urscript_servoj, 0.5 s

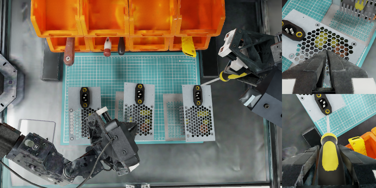R joints 10 -27 17 -3 85 -53, -37 -205 307, 1 24 -97, 45 87 22, 25. L joints -35 14 9 55 60 -88, -141 8 183, 43 -61 -66, -86 -49 -12, 0. Camera -161 1 806, 16 -2 -99, -2 -100 2
servoj([0.1791, -0.4662, 0.2954, -0.0513, 1.4916, -0.9197]) # right
rq_move(141) # right
servoj([-0.6100, 0.2404, 0.1622, 0.9652, 1.0546, -1.5379]) # left
rq_move(255) # left

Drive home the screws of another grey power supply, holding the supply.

servoj([0.1847, -0.4711, 0.3017, -0.0488, 1.4940, -1.9930]) # right
rq_move(255) # right
servoj([-0.6129, 0.2511, 0.1638, 0.9804, 1.0501, -1.5411]) # left
